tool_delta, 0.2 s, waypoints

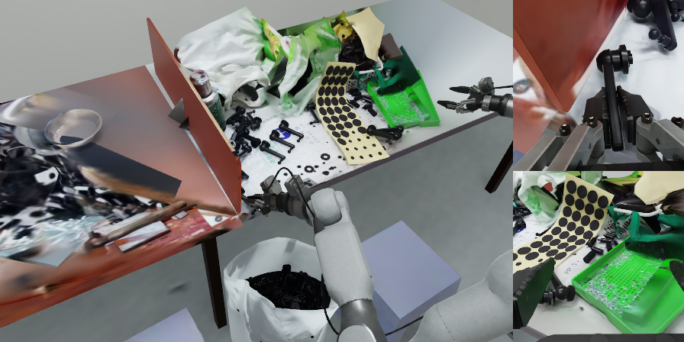R 604 815 1120, -75 25 61, 64 3 77, 100. L -29 958 798, -67 54 51, 61 1 79, 10. Camera 972, 0 72 69, 100 0 0

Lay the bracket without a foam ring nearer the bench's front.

L500501499499500500490
